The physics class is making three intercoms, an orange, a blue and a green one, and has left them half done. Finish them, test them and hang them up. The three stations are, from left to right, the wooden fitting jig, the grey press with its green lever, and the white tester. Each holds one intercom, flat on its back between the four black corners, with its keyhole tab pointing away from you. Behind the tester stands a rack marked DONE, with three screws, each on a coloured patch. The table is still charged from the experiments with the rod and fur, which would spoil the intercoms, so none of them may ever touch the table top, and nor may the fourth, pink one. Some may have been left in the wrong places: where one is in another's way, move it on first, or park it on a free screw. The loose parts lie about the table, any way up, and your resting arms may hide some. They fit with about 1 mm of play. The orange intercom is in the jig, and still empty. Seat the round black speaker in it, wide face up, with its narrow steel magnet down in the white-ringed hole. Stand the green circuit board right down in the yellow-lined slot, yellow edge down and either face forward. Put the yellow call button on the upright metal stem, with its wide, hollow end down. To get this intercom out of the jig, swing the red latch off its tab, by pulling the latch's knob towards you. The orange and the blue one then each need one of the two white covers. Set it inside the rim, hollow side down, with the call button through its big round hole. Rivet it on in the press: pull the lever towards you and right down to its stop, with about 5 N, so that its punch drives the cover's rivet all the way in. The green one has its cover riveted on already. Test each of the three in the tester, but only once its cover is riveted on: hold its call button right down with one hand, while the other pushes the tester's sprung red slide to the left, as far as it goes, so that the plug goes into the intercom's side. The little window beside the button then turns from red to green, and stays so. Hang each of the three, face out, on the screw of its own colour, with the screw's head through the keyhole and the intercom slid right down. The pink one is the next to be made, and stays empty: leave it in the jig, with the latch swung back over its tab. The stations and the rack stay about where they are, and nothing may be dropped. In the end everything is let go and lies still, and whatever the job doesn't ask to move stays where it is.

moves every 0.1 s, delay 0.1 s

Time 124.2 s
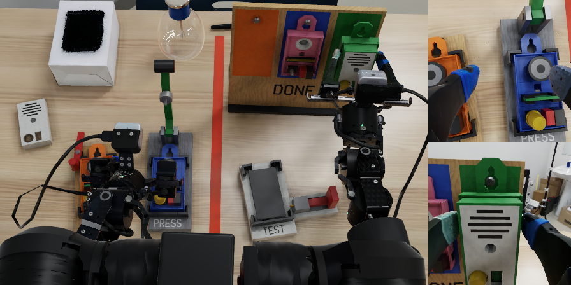C565 R557699389506490599600499494060e554686286 L467735352513573567599490492072e442688267

R500500507
R500501507
R499502506
R499502506
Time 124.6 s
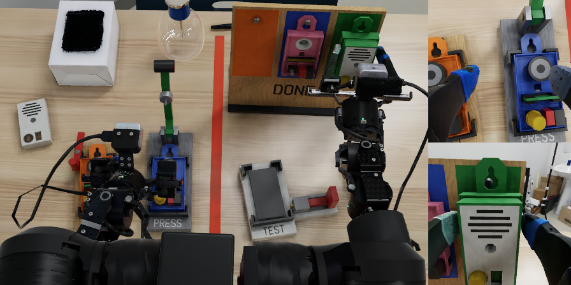C565 R557699391506491599600499494060e554685288 L467735352513573567599490492072e442688267

R499501507
R499501507
R500500500
R500500500
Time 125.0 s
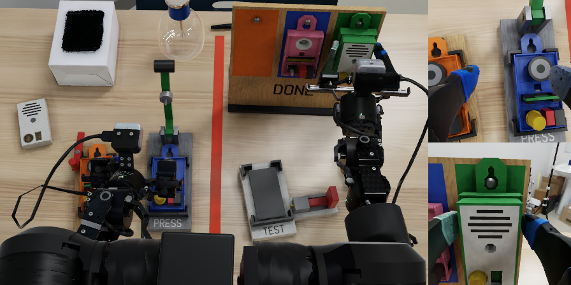C565 R556700393505491599600499495060e553685291 L467735352513573567599490492072e442688267

hold
hold
hold
hold
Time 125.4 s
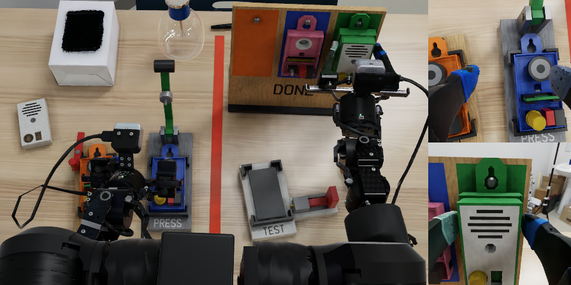C565 R556700393505492600600499495060e553685290 L467735352513573567599490492072e442688267

R500500500501500500490
R500499500
R500500501502499500490
hold
R500500503
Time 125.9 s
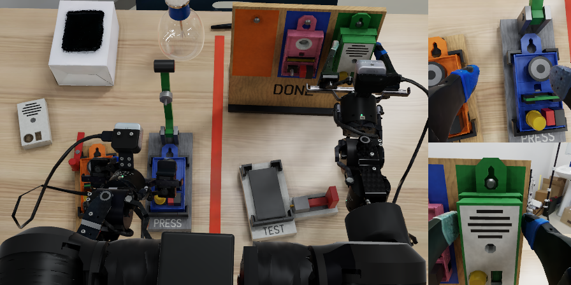C565 R557700393504490599600499495060e553685291 L467735352513573567599490492072e442688267

R499500504
R499500503
hold
hold
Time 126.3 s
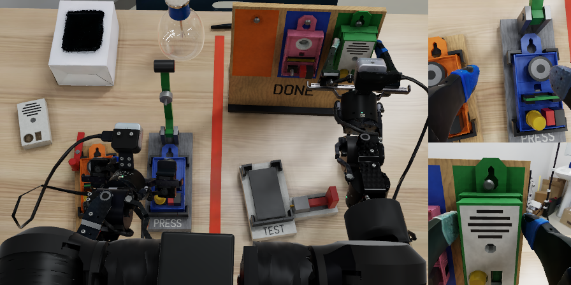C565 R557700394505489599600499495060e552685293 L467735352513573567599490492072e442688267

hold
hold
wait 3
R499501500
R499503499501499501490
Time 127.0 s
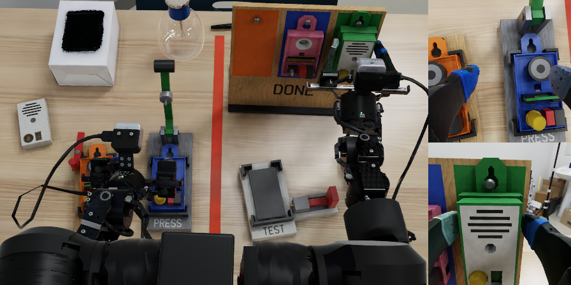C565 R557700394505489599600499495060e552685293 L467735352513573567599490492072e442688267

R499505499
R500507499
R500507499
R500507499
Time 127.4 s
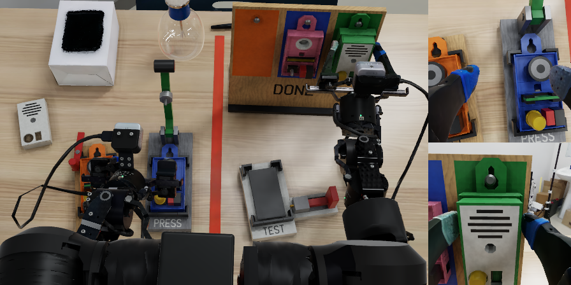C565 R557701394504487599600500496060e552685293 L467735352513573567599490492072e442688267

R499508499
R499510498
R499509498
R500506499
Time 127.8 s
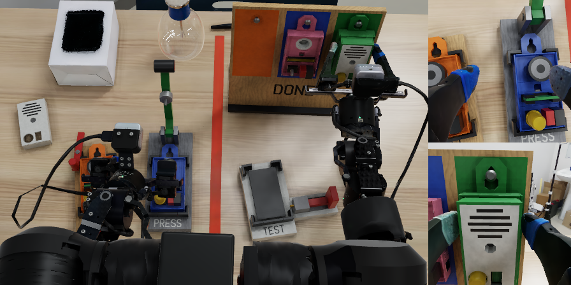C565 R556703394504487599600500496060e551685294 L467735352513573567599490492072e442688267

R500502499
R500502499
R500502499
R500502499
R501502499
R500502499
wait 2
R500501500500500500514
R501501500500500500512
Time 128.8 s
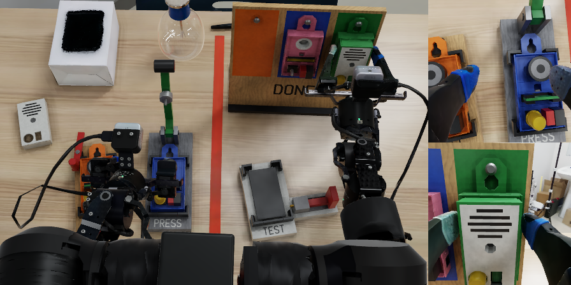C565 R556703394504488599600500496060e551685294 L467735352513573567599490492072e442688267

R500501500500500500509
hold
hold
hold
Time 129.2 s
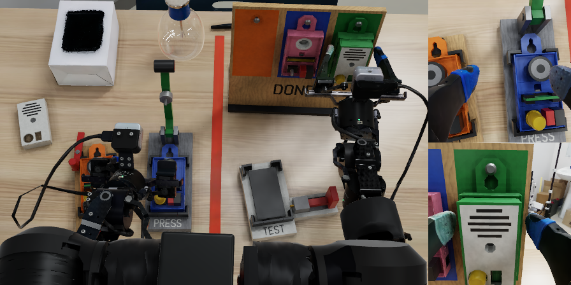C565 R556704393504487599600500496070e551685293 L467735352513573567599490492072e442688267

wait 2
R502499487
R504499474
R505506460493500499500
R505509454487500498500
R505511465480497497500
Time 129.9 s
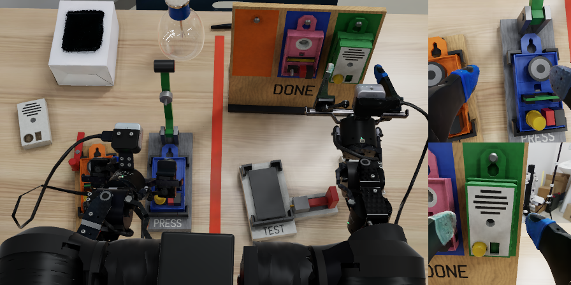C565 R556706383503494600600500497070e555686283 L467735352513573567599490492072e442688267

R506515478473496496500
R509513485472496495500
R507515484471495495500
R507519483470495495500
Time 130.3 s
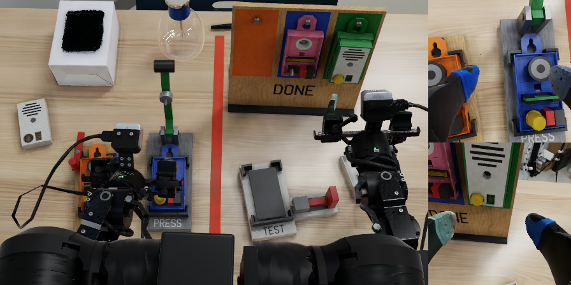C565 R558713373498534594600496504070e564682273 L467735352513573567599490492072e442688267

R506517485471495496500
R507517486471495496500
R508517487471495495500
R509518486470496495500
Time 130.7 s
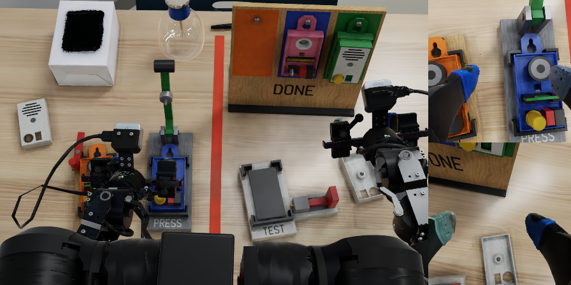C565 R561722366496571570599494512070e570677277 L467735352513573567599490492072e442688267

R509519485470496496500
R508518486470496496500
R508520486470496495500
R505520487472496497500
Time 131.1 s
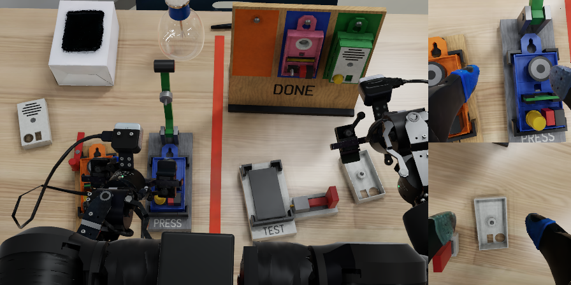C565 R564729360498593537598495519070e571675287 L467735352513573567599490492072e442688267

R505520487474497497500
R505521492483499498500
R502523497491499499500
R502518496495500499500
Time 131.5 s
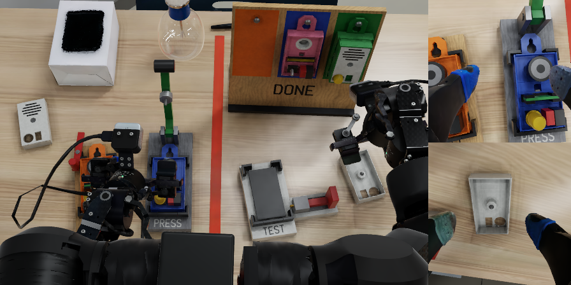C565 R566738356500600503597499525070e565673301 L467735352513573567599490492072e442688267

R500511497
R501504499
hold
hold
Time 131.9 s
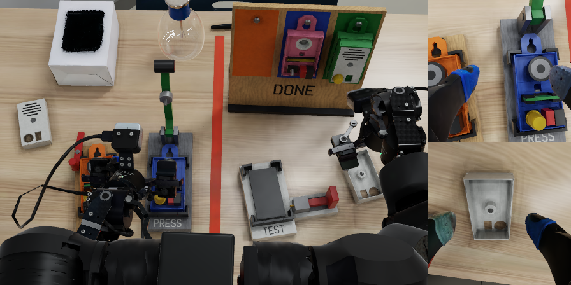C565 R566742355500600500597500525070e562674304 L467735352513573567599490492072e442688267

hold
R499508500
R498513501
R497514499
R498508500
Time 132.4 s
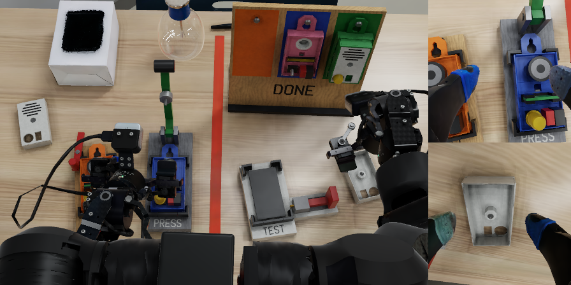C565 R565746355501600500597499525070e561674305 L467735352513573567599490492072e442688267

R500507500
R500507501
R499508500
R499507499
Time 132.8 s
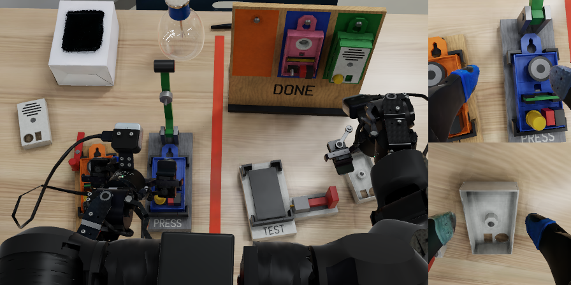C565 R565749355500600500597500525070e559674306 L467735352513573567599490492072e442688267

R500507499
R500506500
R500503500500500500460
R500501501500500501460
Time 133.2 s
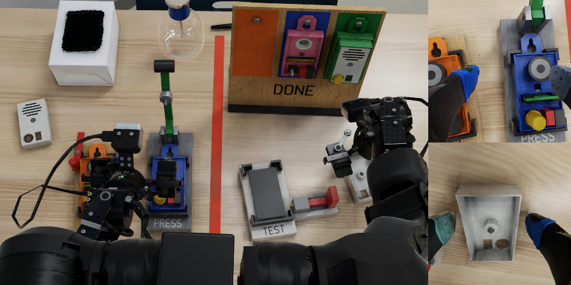C565 R565751355501600500597499525064e557674308 L467735352513573567599490492072e442688267

R500500501500500501460
R500500500500500500460
R499500500500500500460
R499501499500500500460
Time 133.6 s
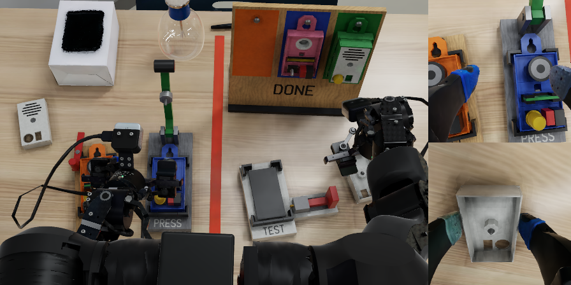C565 R565751355500600500597500525054e557674308 L467735352513573567599490492072e442688267

hold
hold
hold
hold
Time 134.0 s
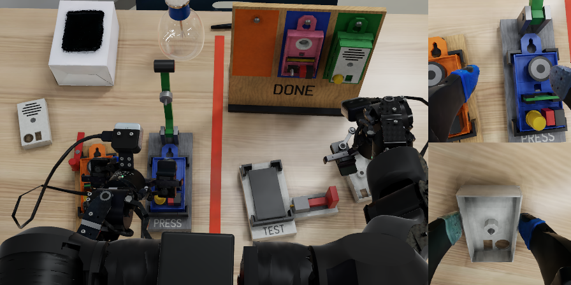C565 R565751355500600500597500526054e558674308 L467735352513573567599490492072e441688266

hold
R502491499 L500491493504507497500
R503482499 L500483485509515493500
R499467500503499502490 L496476476512520491500
R493457499505498505490 L494475469513523490500
R479452492512493513490 L493474467514525489500
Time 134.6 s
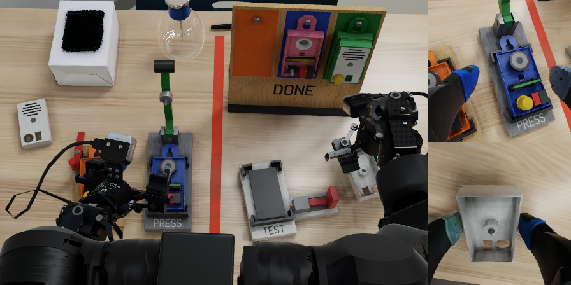C565 R564743353497600500596502527054e563674302 L470726347538559571592481466072e433682260

R468451488517490519490 L492476466513525489500
R464453480518488521490 L493475468513525490500
R463453482519488522490 L493476468513525490500
R463459481519488522490 L494475470514526490500e473475514
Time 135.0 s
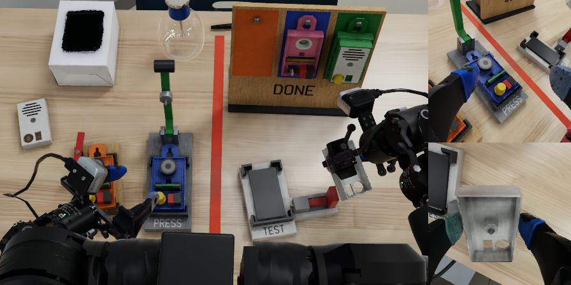C565 R550725348468593519588522541054e573673285 L470713334573532560568476430072e420671257

R463463480519488521490e515484465 L494475471514525490500e468471526
R461469478518488522490e510486468 L496474470514527490500
R460473478517487522490 L496472472515527490500
R460476478517488523490 L497472475516525490500
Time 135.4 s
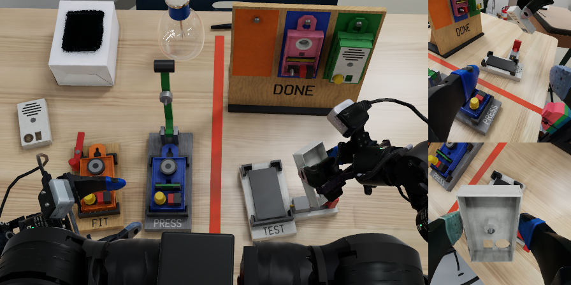C565 R534711340437570533570534563054e578668271 L469701320594506534534484407072e410662265

R461476479517489523490 L499473477515524490500
R461476478517489524490e515479499 L508481486510516494500e496497517
R461476478517488524490e523470516 L516488495506509497500e498498513
R461480472516486522490 L515492499504504498500
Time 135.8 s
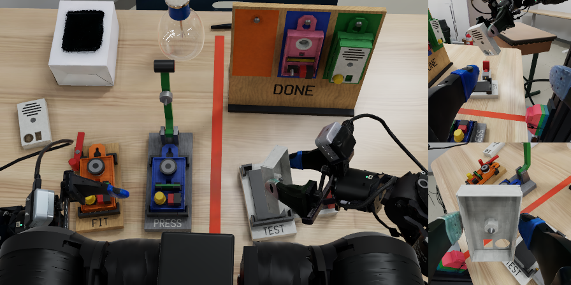C565 R517700332413535535547534582054e578667266 L471692311599491507506497400072e408659272

R460480473516486523490 L511495502503501499500
R460479476516487524490e492516517 L506497502
R460477479516487524490 L503498501e497495508
R460477480516488524490 Le496493510
